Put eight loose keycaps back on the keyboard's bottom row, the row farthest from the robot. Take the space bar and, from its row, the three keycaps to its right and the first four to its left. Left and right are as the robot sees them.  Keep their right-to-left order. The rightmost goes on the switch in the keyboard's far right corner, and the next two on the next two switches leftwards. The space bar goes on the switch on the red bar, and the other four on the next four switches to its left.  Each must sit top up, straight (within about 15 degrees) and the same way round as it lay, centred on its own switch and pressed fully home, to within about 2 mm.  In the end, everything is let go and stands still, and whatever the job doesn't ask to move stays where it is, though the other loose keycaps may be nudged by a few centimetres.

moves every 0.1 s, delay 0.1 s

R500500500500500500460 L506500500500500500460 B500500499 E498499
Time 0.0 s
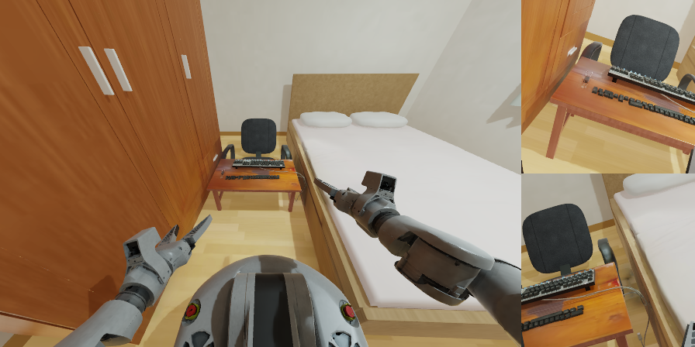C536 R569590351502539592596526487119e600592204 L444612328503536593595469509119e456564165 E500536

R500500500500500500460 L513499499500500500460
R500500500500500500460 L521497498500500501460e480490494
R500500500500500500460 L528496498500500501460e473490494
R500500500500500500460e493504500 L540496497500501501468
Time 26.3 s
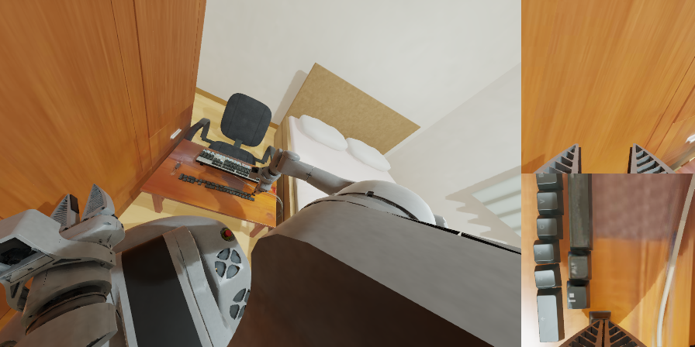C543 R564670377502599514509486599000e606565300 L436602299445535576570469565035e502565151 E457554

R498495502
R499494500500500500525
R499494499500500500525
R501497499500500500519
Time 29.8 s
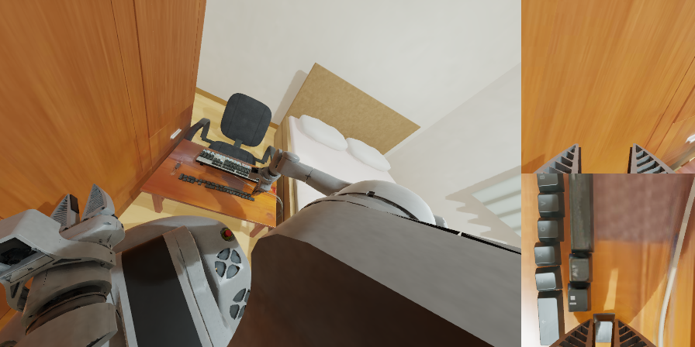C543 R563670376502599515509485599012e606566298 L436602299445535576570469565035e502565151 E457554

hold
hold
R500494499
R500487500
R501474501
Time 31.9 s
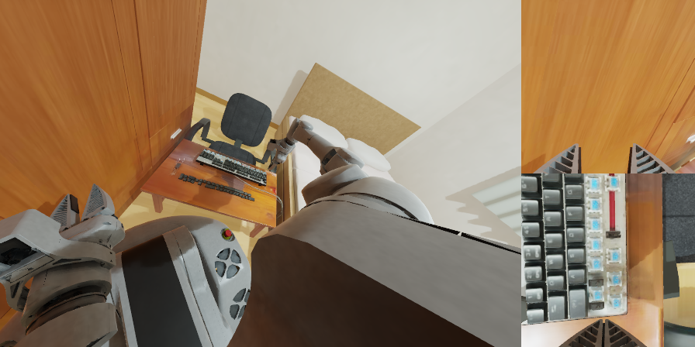C543 R584653417505600508512492599000e587560327 L436602299445535576570469565035e502565151 E457554

R505503498
R498498501
hold
hold
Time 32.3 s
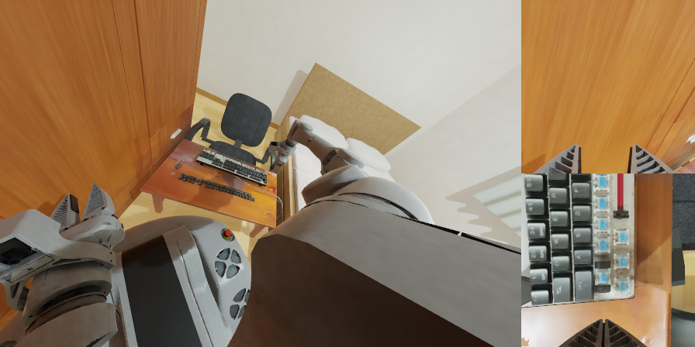C543 R586654416505600507512493599000e589559326 L436602299445535576570469565035e502565151 E457554

R498499499503504500500
R498499498506509500500
R502500493507513500512
R505502489506514500512
R506504486506515500521
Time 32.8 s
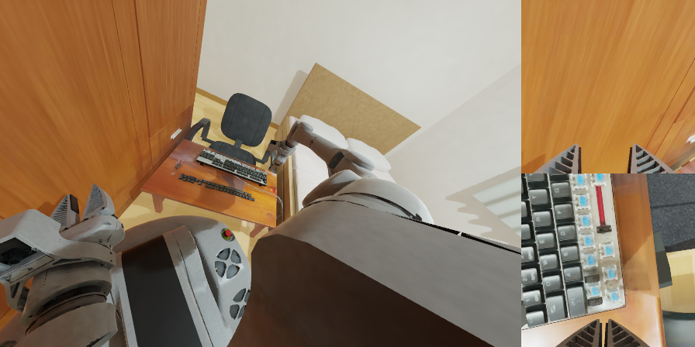C543 R583652417504599517528483595009e594558322 L436602299445535576570469565035e502565151 E457554

R505505485506517500514e510513480
R505507480504519501521e505524479
R499509478504520504515
R498506482505521505508
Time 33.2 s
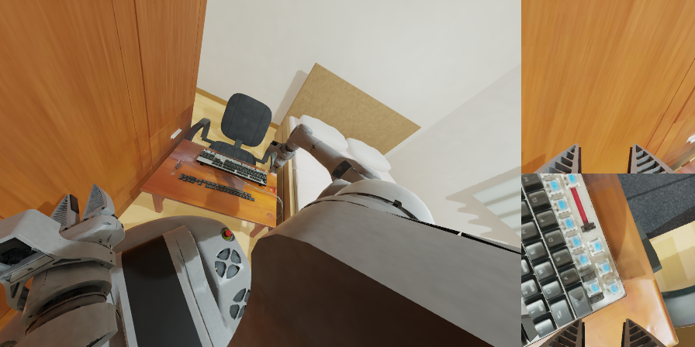C543 R583652413506597525551476583034e597562315 L436602299445535576570469565035e502565151 E457554

R497505482504522505500
R495505483502522507500
R492502487502522508500
R492502490500523508500
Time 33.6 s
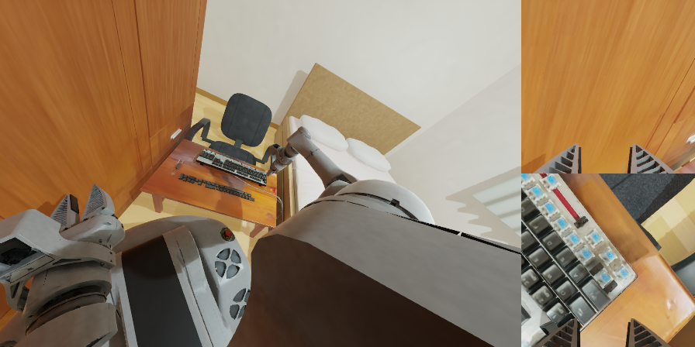C543 R580654407504596527573479565035e596569311 L436602299445535576570469565035e502565151 E457554

R500500490499527506500e511469513
R502498489497531507500e505473515
R501497487496535508500e499481515
R500496488494537508500e493488517
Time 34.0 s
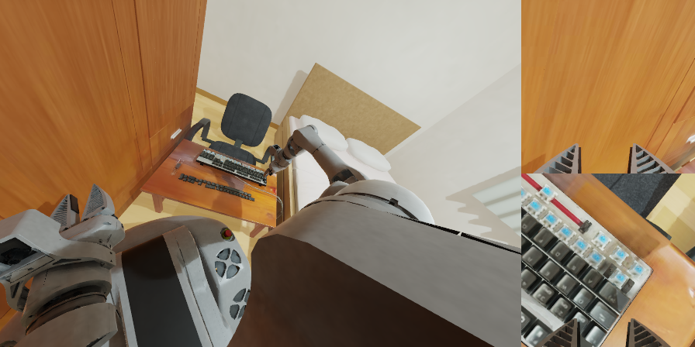C543 R579656405503597524586485549035e596565314 L436602299445535576570469565035e502565151 E457554

R499495490493537508500e488493518
R498496491491536507500e487494519
R499495494491533507500e488492519
R500493499492529505500e490490518
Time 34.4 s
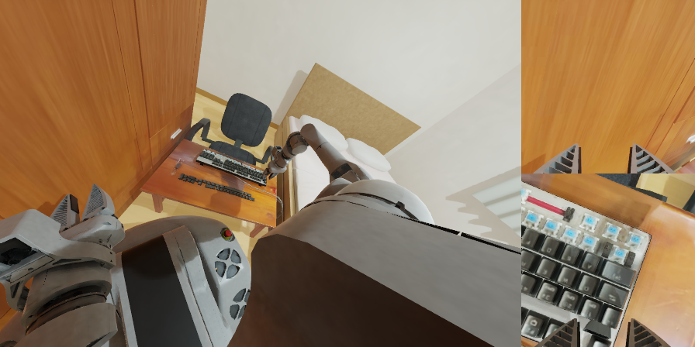C543 R577658400502599514598495518035e594563318 L436602299445535576570469565035e502565151 E457554

R502493503494524504500
R503491508497517502500
R499496504497513502500
R498497504498507501500e499492506
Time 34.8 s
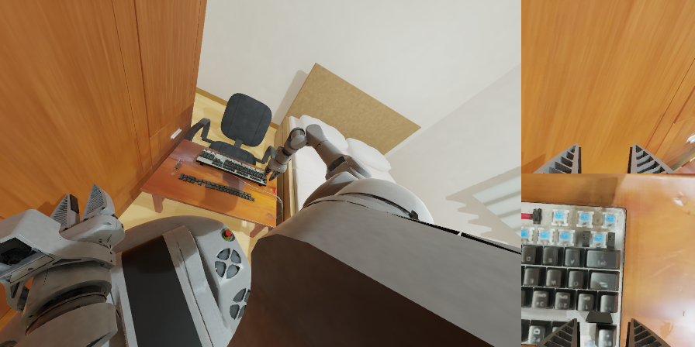C543 R578657399501600505600499491035e591561323 L436602299445535576570469565035e502565151 E457554

R498497504e503491503
R500493508
R499497503
hold
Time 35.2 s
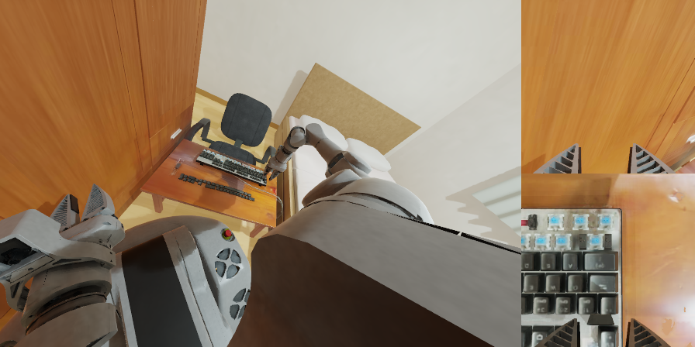C543 R577656400501600504599499489035e591559324 L436602299445535576570469565035e502565151 E457554

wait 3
R500501500
R501502499499500501500
R502503499
R500504498e502494502
